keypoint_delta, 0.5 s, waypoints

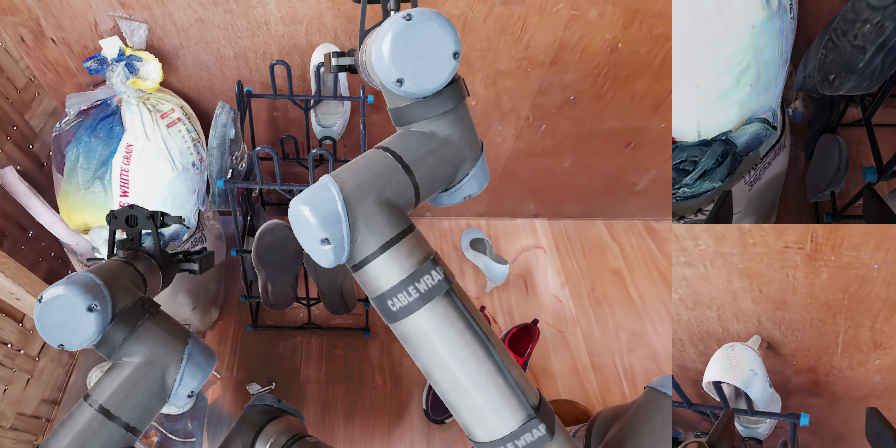R 57 415 594, -6 59 80, 100 -1 8, 88. L -273 653 387, 1 73 68, 100 0 -2, 88. Camera 1065, 0 83 56, 100 0 0

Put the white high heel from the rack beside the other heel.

R422525528517490515517492496 L500500500504500500495500500
